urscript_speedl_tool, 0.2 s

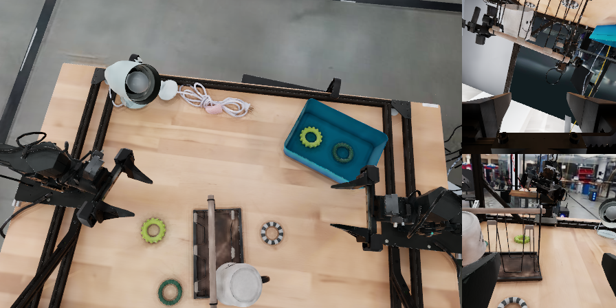R 248 712 125, -100 4 8, 7 -6 100, 80. L -190 698 140, 94 0 -33, 32 28 90, 80. Camera 910, 2 95 33, 100 -2 0

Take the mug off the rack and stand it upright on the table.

speedl(in_tool([0.009, -0.007, 0.005, 0.02, -0.01, -0.19]), a=5) # right
rq_move(0) # right
speedl(in_tool([0.000, 0.000, 0.000, 0.00, 0.00, 0.00]), a=5) # left
rq_move(0) # left
